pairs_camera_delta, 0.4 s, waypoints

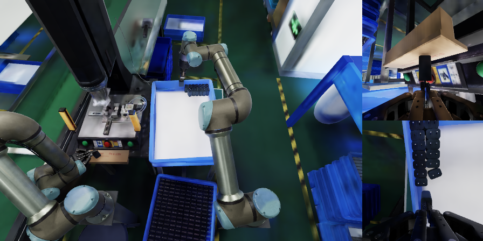R 4 -283 1287, -14 55 82, -2 83 -56, 4. L -526 190 1155, 73 -32 60, -63 -65 42, 3. Camera 1070, 1 -54 -84

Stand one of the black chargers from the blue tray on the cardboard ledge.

R: position x=+0 y=+0 z=+0 grip=-4 | L: position x=+0 y=+2 z=+3 rotation rx=+0.0 ry=+0.0 rz=+0.0 grip=-3
